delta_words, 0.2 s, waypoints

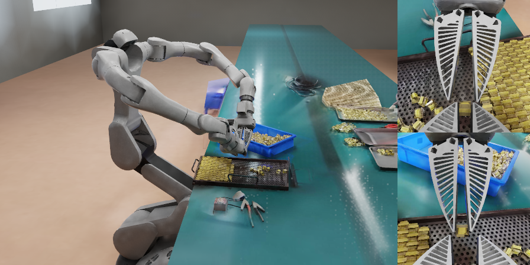R 187 728 1716, 34 61 72, 93 -12 -34, 30. L 196 723 1753, -13 71 -69, -95 11 29, 15. Camera 815, 0 34 94, 100 0 0

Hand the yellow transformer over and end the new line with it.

R left 9 up 8 near 16 tipaway 0 open 1 L left 2 away 7 tipaway 6 ccw 1 close 5
